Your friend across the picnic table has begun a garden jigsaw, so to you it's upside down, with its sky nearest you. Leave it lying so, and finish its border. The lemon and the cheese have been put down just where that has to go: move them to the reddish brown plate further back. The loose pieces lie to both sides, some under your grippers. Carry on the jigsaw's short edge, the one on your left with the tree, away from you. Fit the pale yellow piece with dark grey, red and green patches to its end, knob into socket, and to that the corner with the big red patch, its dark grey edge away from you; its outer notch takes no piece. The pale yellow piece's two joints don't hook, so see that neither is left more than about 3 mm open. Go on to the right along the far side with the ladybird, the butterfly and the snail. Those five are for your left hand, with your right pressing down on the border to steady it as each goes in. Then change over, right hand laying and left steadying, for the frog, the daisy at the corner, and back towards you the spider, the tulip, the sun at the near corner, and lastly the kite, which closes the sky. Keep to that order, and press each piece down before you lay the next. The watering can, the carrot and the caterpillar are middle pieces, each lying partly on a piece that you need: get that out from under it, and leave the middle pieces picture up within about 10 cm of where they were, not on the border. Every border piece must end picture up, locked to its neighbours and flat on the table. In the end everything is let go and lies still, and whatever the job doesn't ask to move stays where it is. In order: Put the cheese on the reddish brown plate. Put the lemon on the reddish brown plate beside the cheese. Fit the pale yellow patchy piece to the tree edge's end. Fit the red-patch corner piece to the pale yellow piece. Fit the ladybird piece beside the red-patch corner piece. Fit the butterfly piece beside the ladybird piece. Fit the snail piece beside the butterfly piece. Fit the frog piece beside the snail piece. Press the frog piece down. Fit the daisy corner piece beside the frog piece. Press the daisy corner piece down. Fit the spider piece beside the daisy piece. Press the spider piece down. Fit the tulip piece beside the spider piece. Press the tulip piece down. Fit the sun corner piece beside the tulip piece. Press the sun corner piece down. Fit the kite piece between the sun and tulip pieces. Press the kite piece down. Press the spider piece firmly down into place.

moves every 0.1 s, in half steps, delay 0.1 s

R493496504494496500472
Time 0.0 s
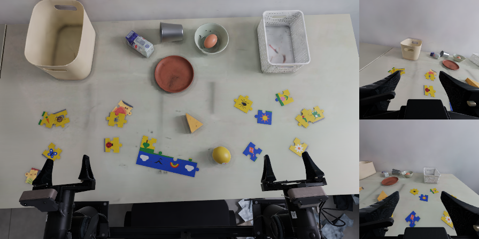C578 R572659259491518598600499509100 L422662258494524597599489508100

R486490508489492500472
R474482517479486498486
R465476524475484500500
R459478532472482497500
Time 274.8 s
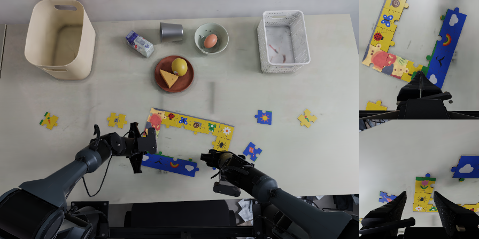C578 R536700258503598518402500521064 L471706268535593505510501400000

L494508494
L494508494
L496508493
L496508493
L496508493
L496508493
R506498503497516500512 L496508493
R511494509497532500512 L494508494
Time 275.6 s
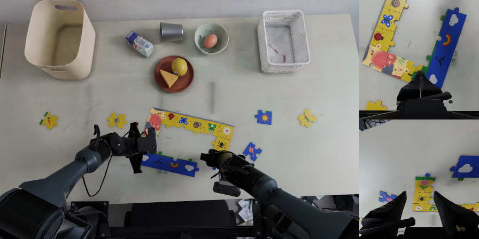C578 R536699258503598517402500521067 L471706268535593505510501400000

R517494514496546501505 L494508494
R523498517496550501500 L494508494
R525502517496550501500 L496508493
R525506517496550501500 L496508493
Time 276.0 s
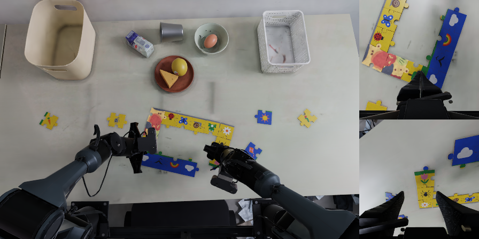C578 R538698261506599516410498543076 L471706268535593505510501400000

R525508517494550500500 L496508493
R525508517494550500500 L494508494
R525506517494550500500 L494508494
R525506517496550501500 L496508493
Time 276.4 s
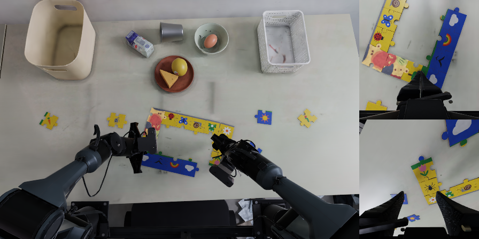C578 R542698265508599512425498566076 L471706268535593505510501400000

R524506519496550501500 L496508493
R523506517496550501500 L496508493
R524508516496552501500 L496508493
R524508516496552501500 L496508493
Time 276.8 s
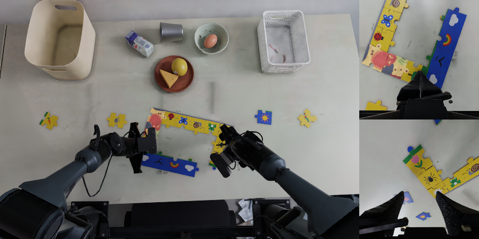C578 R546697268510599509445498584076 L471706268535593505510501400000

R525508517496552501500 L494508494
R524506519496550501500 L494508494
R524506519497550503500 L494508494
R523506517497550503500 L496508493
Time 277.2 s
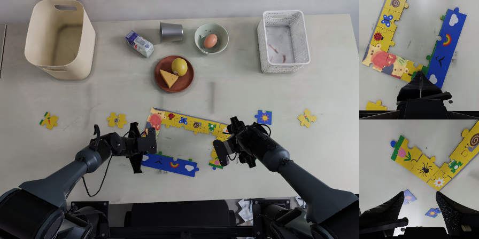C578 R550698271510599505471498596076 L471706268535593505510501400000

R523508517497550503500 L496508493
R523508517497550503500 L496508493
R523506517497550503500 L496508493
R523506517497552503500 L494508494
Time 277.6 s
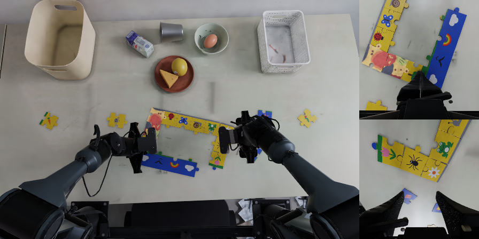C578 R554698275509600502498498600076 L471706268535593505510501400000

R523506517497552503500 L494508494
R523508520497550503500 L496508493
R523508520497550503500 L496508493
R523506520497550503500 L496508493
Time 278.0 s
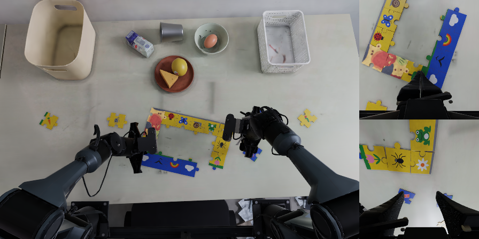C578 R558698278507600500526498597076 L471706268535593505510501400000

R521506518497552503500 L494508494
R523506517500552503500 L496508493
R521508518500550503500 L496508493
R521508518500550503500 L496508493
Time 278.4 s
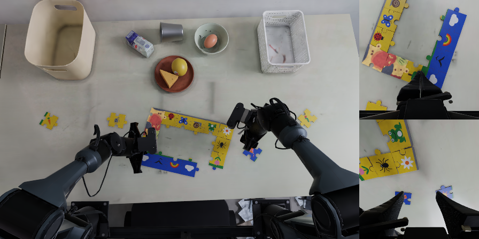C578 R561698282505600498552499586076 L471706268535593505510501400000

R521506521500550503500 L494508494
R523506520500550503500 L494508494
R523506520500552503500 L494508494
R523508520499552501500 L496508493
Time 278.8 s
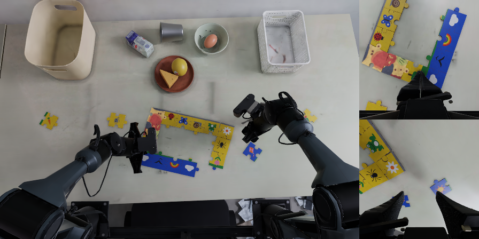C578 R565698285503600499573499568076 L471706268535593505510501400000

R523508520499552501500 L496508493
R521506521500550503500 L496508493
R521506521500550503500 L496508493
R523506520500550503500 L494508494
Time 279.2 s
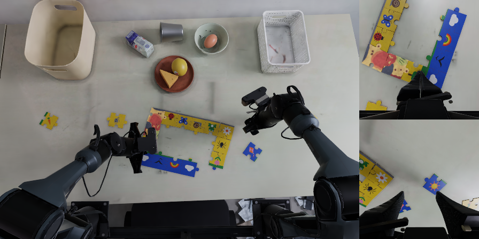C578 R568698289502600499587499548076 L471706268535593505510501400000

R523508520500552503500 L494508494
R521508518500550503500 L496508493
R513508513499534501500 L496508493
R511508511500530500500 L496508493
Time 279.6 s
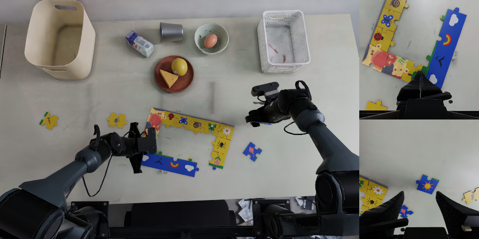C578 R572698293500600500598500520076 L471706268535593505510501400000

R511508511500530500500 L494508494
R515508513500532500500 L494508494
R511508511500524500500 L496508493
R508512509500524500500 L496508493
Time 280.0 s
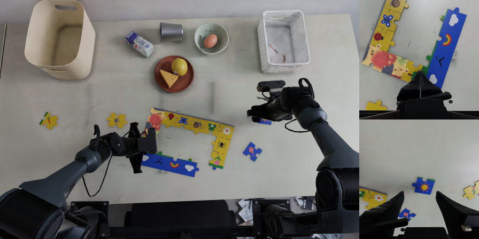C578 R574698295500600501600500505076 L471706268535593505510501400000

R508516509500526500500 L496508493
R510520510500530500500 L496508493
R507516510500524500500 L494508494
R506512509501514501500 L494508494
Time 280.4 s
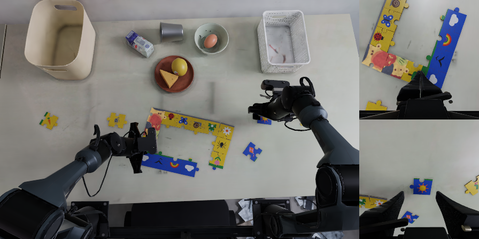C578 R575699295500600499600500491076 L471706268535593505510501400000

R503508508503508500500 L494508494
R501508507 L496508493
R500508508 L496508493
R500508508 L496508493
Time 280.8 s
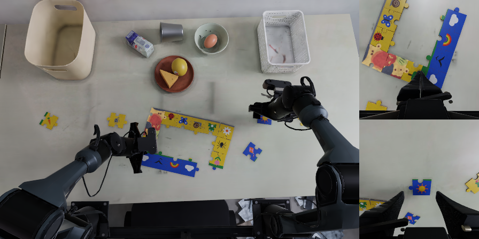C578 R576700295500600499599500487076 L471706268535593505510501400000

R500506506 L496508493
R500504503 L496508493
L494508494
L494508494
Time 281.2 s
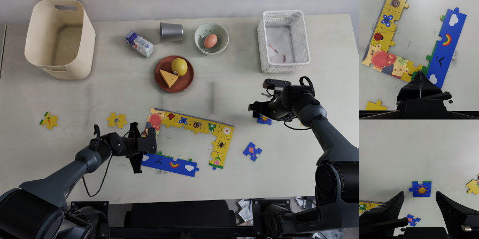C578 R576700296500600500599500486076 L471706268535593505510501400000

L496508493
L496508493
L496508493
L494508494
R500510500 L494508494
R500520500 L496508493
R500524500 L496508493
